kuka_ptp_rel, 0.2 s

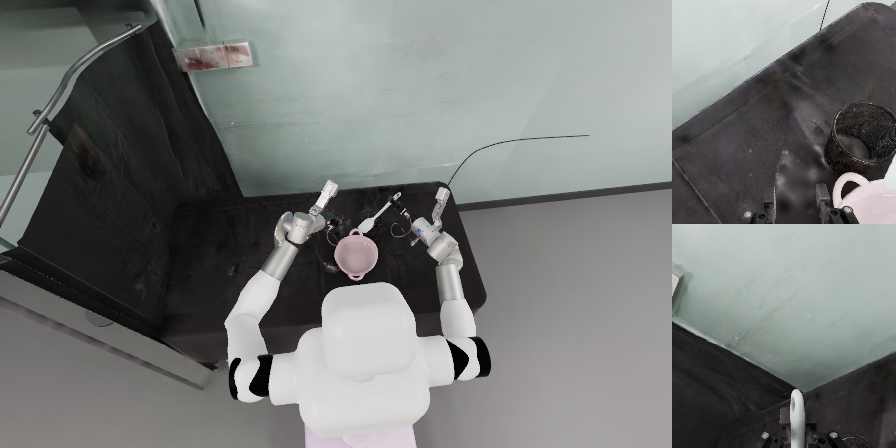R joints 13 20 2 -97 75 37 -4, 590 -201 239, 88 46 -14, 20 -61 -77, 11. L joints -45 17 41 -84 -35 57 -4, 588 3 171, 59 -49 -64, -63 -78 1, 34. Camera -146 47 1271, 53 -3 -84, -8 -100 -1

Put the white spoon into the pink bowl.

R: PTP_REL {A1 -5.46, A2 -2.39, A3 0.60, A4 -3.46, A5 -0.17, A6 -3.13, A7 -0.52}
R: GRIP(0.0)
L: PTP_REL {A1 -0.33, A2 0.35, A3 0.59, A4 -0.07, A5 -0.65, A6 -0.13, A7 0.64}
L: GRIP(33.8)
